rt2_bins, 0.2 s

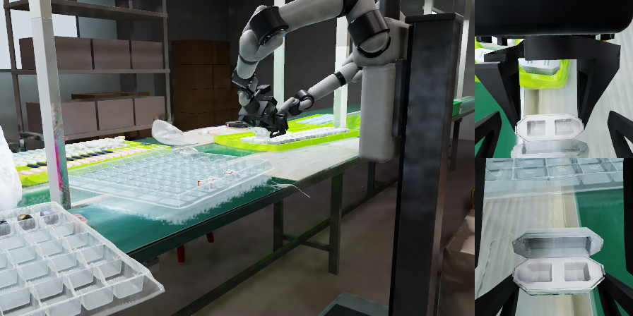R 417 12 75, 0 88 -48, 100 0 1, 63. L 414 20 114, -4 -70 -71, -100 4 2, 89. Camera -451 1287 304, 60 -77 -20, -79 -61 -1

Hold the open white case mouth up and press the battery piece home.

0 128 128 128 128 128 128 192 128 128 127 128 128 128 0
